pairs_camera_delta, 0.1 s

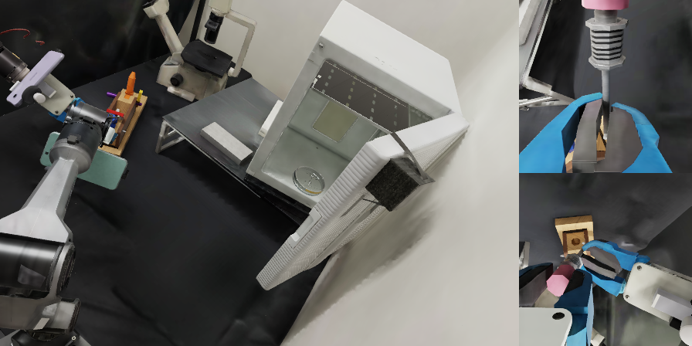R -401 -105 866, -44 -4 90, -83 -36 -43, 26. L -450 -113 955, 57 60 56, -57 78 -26, 5. Camera 867, 37 -66 -66

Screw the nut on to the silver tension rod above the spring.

R: position x=-3 y=+1 z=+8 rotation rx=-15.2 ry=-2.2 rz=+30.2 grip=-16 | L: position x=+0 y=+2 z=-2 rotation rx=-0.3 ry=-0.1 rz=+0.2 grip=-5
